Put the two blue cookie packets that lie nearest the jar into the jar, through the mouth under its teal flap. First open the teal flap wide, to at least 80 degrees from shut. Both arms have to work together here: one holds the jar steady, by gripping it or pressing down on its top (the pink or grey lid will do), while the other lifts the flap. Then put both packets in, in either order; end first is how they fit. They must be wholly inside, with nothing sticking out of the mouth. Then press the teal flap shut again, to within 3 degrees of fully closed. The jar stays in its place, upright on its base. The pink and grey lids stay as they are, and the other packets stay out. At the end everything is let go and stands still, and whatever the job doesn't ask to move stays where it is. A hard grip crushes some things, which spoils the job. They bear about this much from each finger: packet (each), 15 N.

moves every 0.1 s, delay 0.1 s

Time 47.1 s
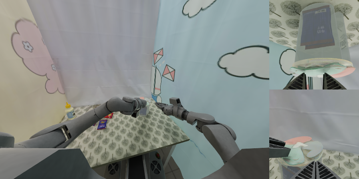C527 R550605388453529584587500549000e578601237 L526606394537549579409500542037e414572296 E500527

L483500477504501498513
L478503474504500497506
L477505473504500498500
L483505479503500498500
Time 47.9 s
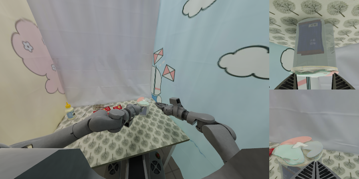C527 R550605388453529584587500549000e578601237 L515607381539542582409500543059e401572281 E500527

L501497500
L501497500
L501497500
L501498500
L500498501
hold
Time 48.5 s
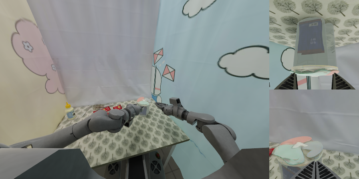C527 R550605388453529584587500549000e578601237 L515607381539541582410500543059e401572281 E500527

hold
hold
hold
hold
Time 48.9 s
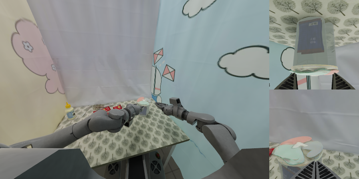C527 R550605388453529584587500549000e578601237 L515606381539541583410500543059e401572281 E500527

hold
hold
hold
hold
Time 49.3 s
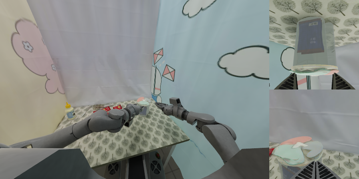C527 R550605388454529584587500549000e578601237 L515606381539541583410500543059e401572281 E500527

hold
hold
hold
hold
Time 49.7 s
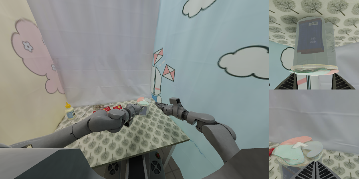C527 R550605388454529584587500549000e578601237 L515606381539541583410500543059e401572281 E500527

done
